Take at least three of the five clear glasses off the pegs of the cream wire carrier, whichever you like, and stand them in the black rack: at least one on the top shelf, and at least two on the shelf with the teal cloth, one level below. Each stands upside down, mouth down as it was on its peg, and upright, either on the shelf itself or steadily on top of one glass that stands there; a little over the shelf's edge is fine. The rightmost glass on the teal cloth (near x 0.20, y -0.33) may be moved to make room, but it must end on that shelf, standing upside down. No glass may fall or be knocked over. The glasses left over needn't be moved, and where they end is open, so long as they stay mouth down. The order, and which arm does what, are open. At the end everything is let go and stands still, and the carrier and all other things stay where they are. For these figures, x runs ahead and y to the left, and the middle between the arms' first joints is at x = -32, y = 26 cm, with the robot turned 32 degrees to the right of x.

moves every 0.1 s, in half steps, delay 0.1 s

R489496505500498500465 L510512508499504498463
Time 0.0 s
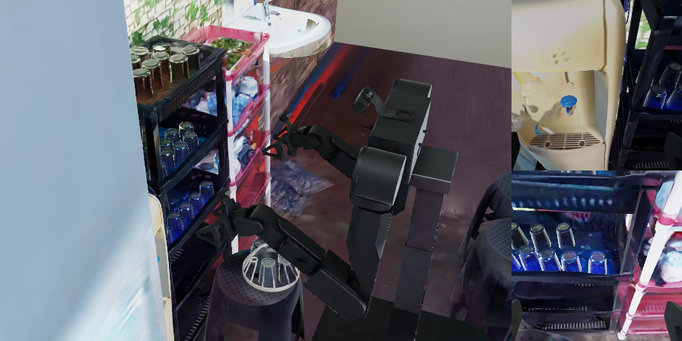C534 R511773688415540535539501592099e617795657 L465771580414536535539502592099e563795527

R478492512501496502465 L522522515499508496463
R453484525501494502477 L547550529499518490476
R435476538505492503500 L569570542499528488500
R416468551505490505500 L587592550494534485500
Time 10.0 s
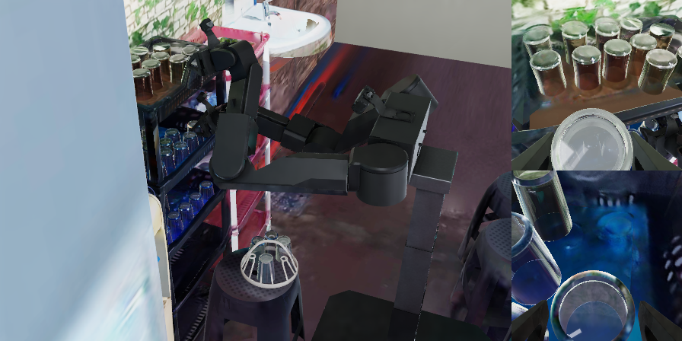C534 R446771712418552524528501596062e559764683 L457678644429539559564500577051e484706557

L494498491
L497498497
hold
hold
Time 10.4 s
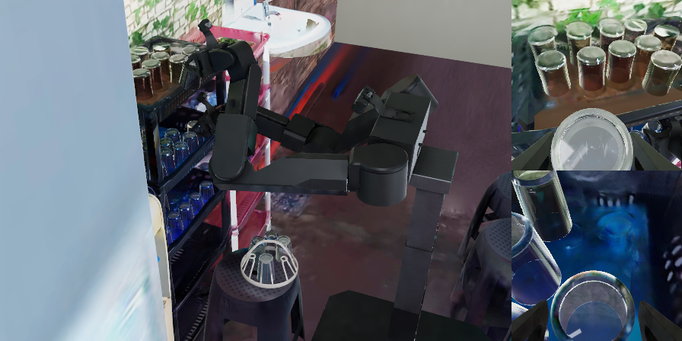C534 R446771712418552524528501596062e559764683 L456677643428538558563500578051e484706556

R500500500500500500460
R502500499500500500460
R502500499500500500460
R500500500500500500460
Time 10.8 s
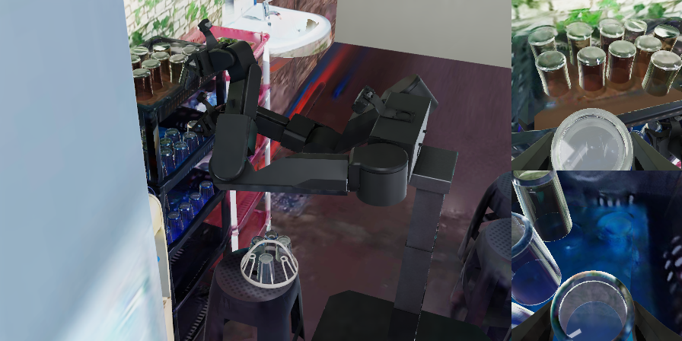C534 R446771712418552524528501596051e559764683 L456677643428538558563500578051e484706556

R500500500500500500460
R497496503 L491500504
R493492506 L480500511
R482486511 L459502523
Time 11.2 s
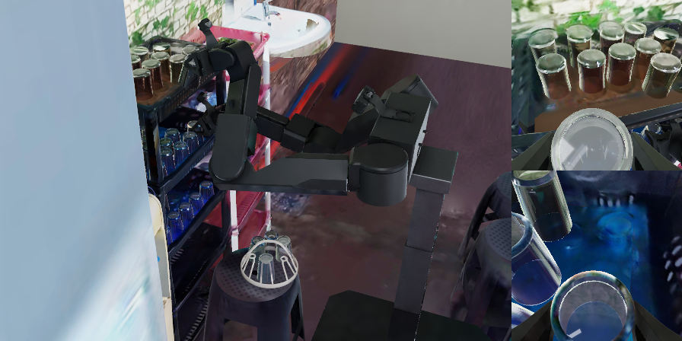C534 R446771712418552523528501596051e559763684 L454676643427536558563501578051e484706556

R475482515 L446502537e502472516
R470484518 L434504546498500492490e505466526
R468488519 L431502551495498495490
R467498517 L430522556495498489490
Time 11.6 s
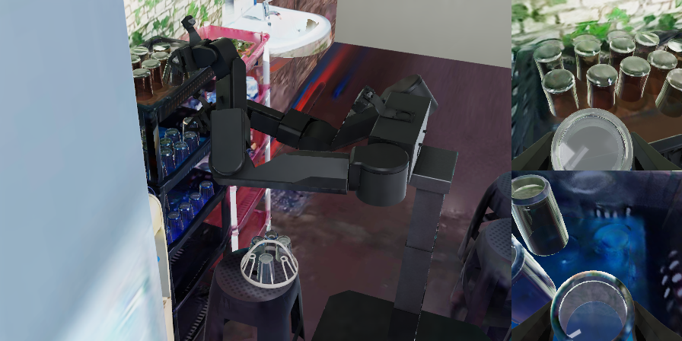C534 R440768716418551524528501596051e555758685 L440675648427537557562501578051e485702559

R467502517 L432540557494500485490
R466500513 L447560549489502482490
R465500507499496498490 L459574542486500477490
R465504501 L477582537486502477490
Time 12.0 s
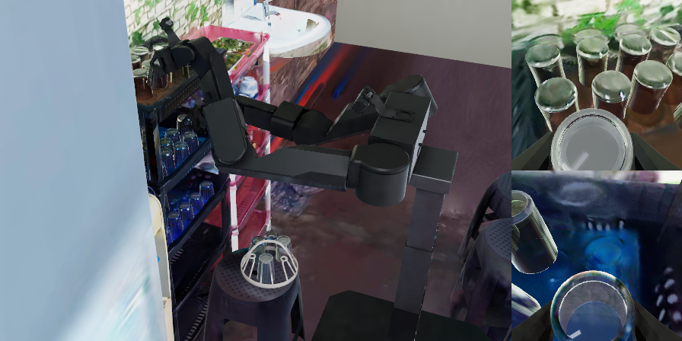C534 R435768719417551523527501596051e549749687 L428685655431548554562499579051e486700566

R469508502499496498490 L489580538486502479490
R481516497 L500568533487504483490
R490520494 L508560531490506486490
R496516491 L509548525493504489490
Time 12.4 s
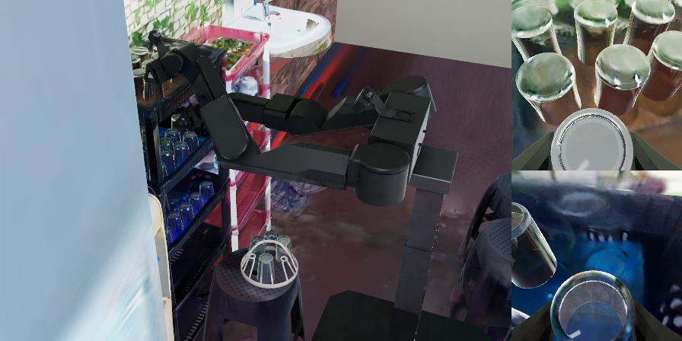C534 R431770721417552522526501596051e545742688 L424696657436558550562499579051e487700570

R495504489 L510542522494504493490
R495500489 L517542525497504495490
R495500489 L519540526499504496490
R495500489 L519528526499506496490
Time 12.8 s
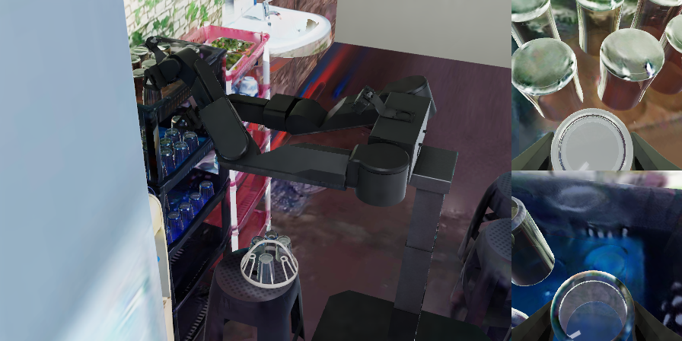C534 R431771721417552522527501596051e545741688 L423702657437561549561499580051e487701570

R495498489 L521514525498506499490
R496500491 L521508524
R497498495 L521506524
L521504525499506498490
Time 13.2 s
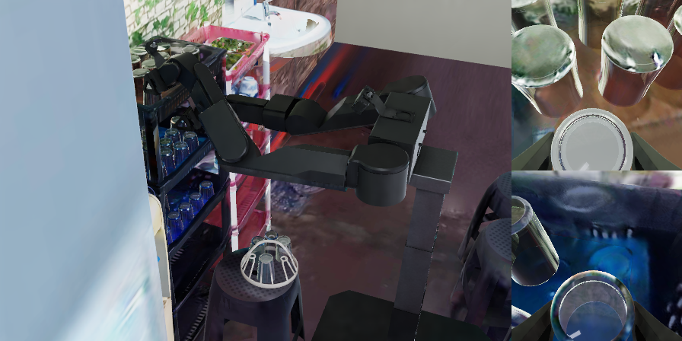C534 R430771720417552522526501597051e545741687 L423704657438561548561499580051e487703571

L521504525499506498490
L518504520
L509502510
hold
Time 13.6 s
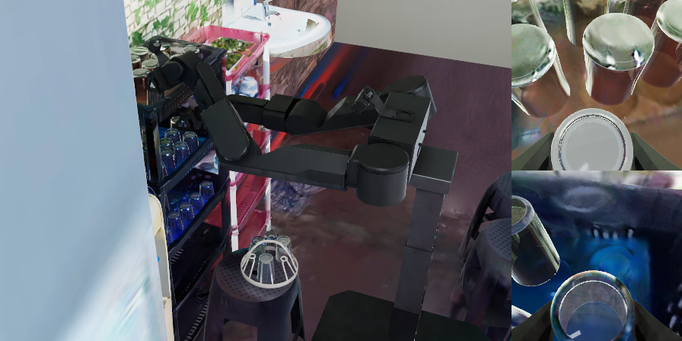C534 R430771720417552522526501597051e545741687 L425704660439562550562499578051e488703572

hold
hold
R500500500500500500518 L500502500500500500522
R500500500500500500518 L500502500500500500522
R500500500500500500517 L500502500500500500521
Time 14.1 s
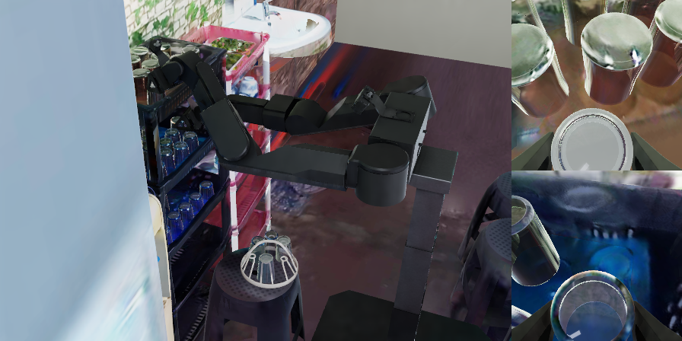C534 R430771720417552522526501597064e545741687 L425704660439562550562499578067e488703572

L500502500500500500505
hold
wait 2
R504502501499500496500 L500492500
R508500500498502492500 L500486500501500502500
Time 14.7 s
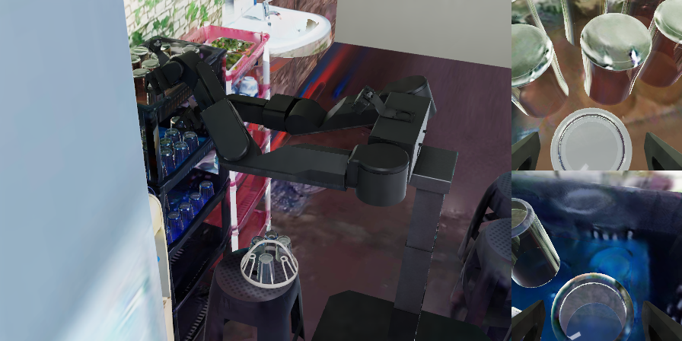C534 R431771720418553522526501597067e545741687 L425704660439562550563499578071e488702572

R513492501497504490500 L500474500503500503500
R515482500497506490500 L500460500503500505500
R516476498496506493500 L503444495506500509500
R519488493496506491500 L508436492507500511500
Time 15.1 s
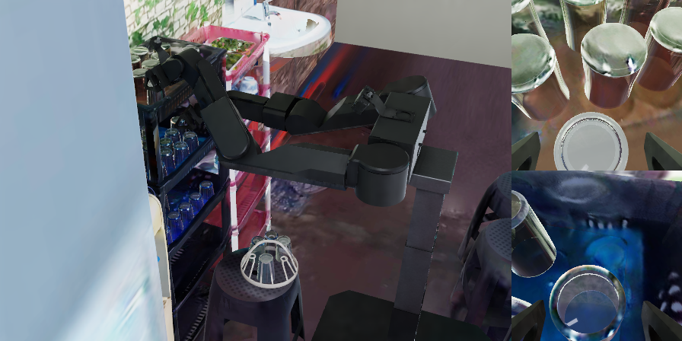C534 R433768720424561523529499596067e545742687 L426699660438560551563499578071e487702571

R525498491493510487500 L534454462509500512500
R526498487492510486500 L555470432512498513500
R536494480492512484500 L564492407510500516500
R549496475491516482500 L568512406508500514500
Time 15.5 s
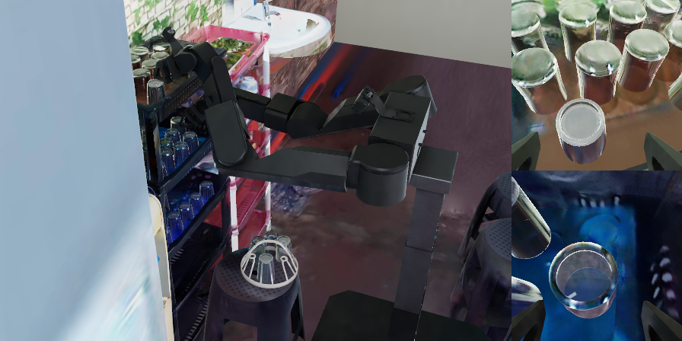C534 R440768718436573526537499593067e547747686 L436693652434552555563498578071e486705562

R558502468495514495500 L576506412508502516500
R561506463500510506500 L586498418508504516500
R565504462507504519500 L575498423508502514500
R563492463511498528500 L564502428507500513500
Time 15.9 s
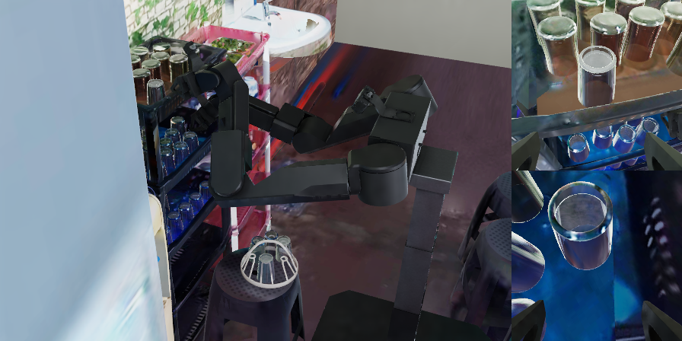C534 R451770712439574530544499590067e553759682 L451693637431543558563498577071e484714547

R562472469513496534495 L544504445505500511500e500496438
R562456478516496537495 L529504459502500508500e500484446
R564446483513494536500 L507504471
R571448488512492530500 L497488482
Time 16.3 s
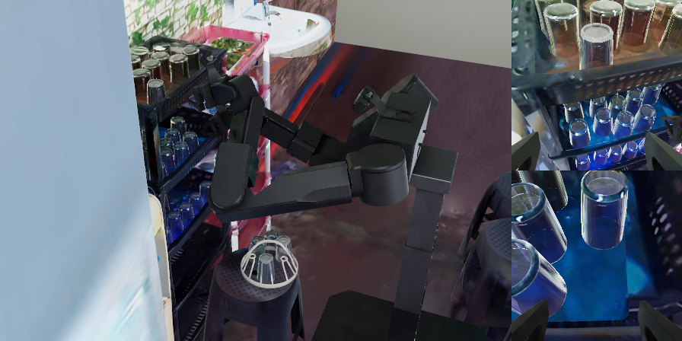C534 R461765703424556532539501592062e566774677 L459696631430540559564499576071e484715540

R573448493511492526500 L493490487
R570448492511492526500 L490490486e499470480
R575458487507490519500 L490490486e498466478
R584472480505488511500 L489490482499496504500
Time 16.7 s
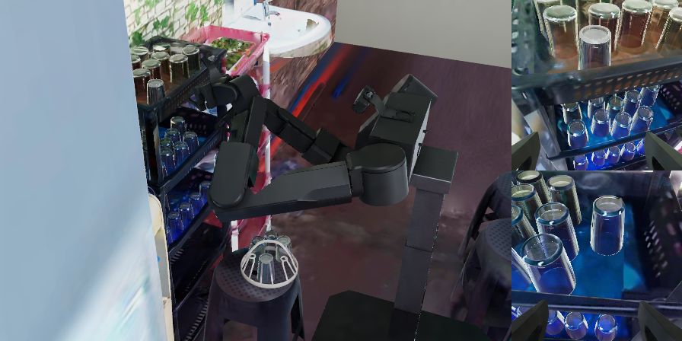C534 R472757699413541528531501595062e580781677 L459695630430539559565500576071e484714538

R605494468503482503500 L491496490
R625512455499476498500 L497502497
R630540453503470495500 L498504499e501476487
R626556453503464495500 L498504499e500472485
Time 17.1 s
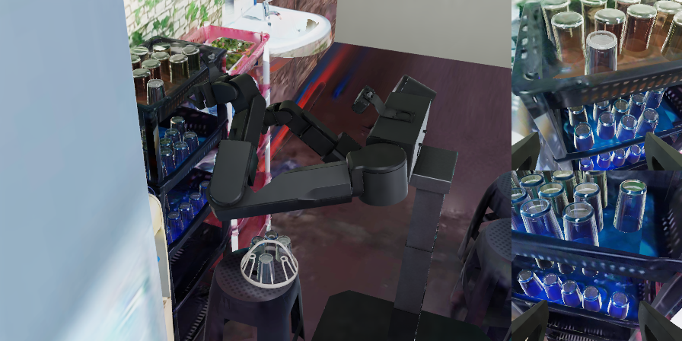C534 R492760688410542510513503599062e598786678 L458694629429537560564498577071e484711537

R609586459504464491500 L499498496
R595604467505464488500 L502492499
R574622468502462485500
R561636482502462485500
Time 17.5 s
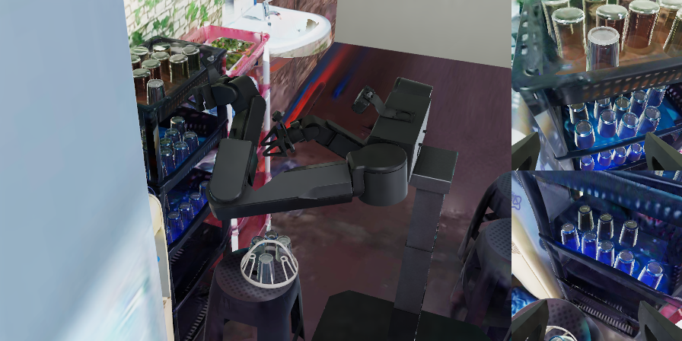C534 R509777678412545485483499599062e622785682 L458695629428538558563500578071e484709535

R554652484501462481500
R556660483501464479500 Le500480494
R555658481503464481500 Le500480492
R556658483505464480500 L497500497
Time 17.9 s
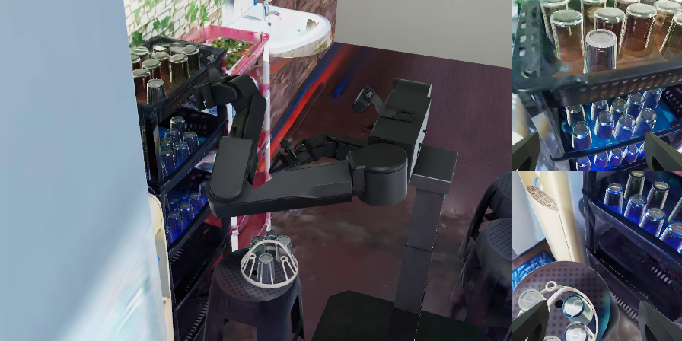C534 R517803671423550462455499589062e630781687 L458694629429538559564499577071e484707535

R557654479505466480500
R554648476506472482500 L498504501
R542624472505478486500
R536608470503484489500 L498504501
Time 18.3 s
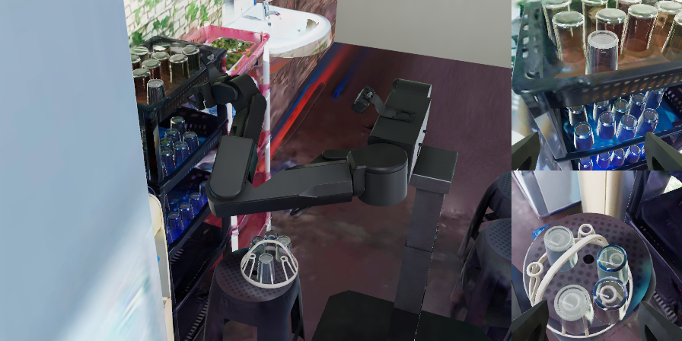C534 R528832664438560448436500577062e629780689 L458694629428537559563499577071e484706534

R526580473502490493500
R520558472500494494500
R510534483 Le501486496
R508522492 Le501486496
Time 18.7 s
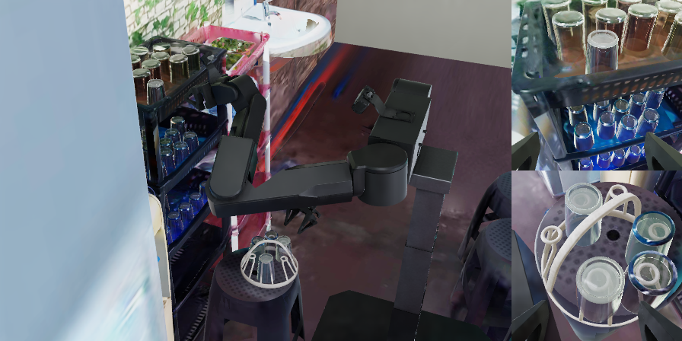C534 R532844659444563446431501572062e627781688 L458695629429538559563498577071e484706534

R503510497 L499494498
R504506499 L502494501
R504504499 L502496501
R502504499 L502498501
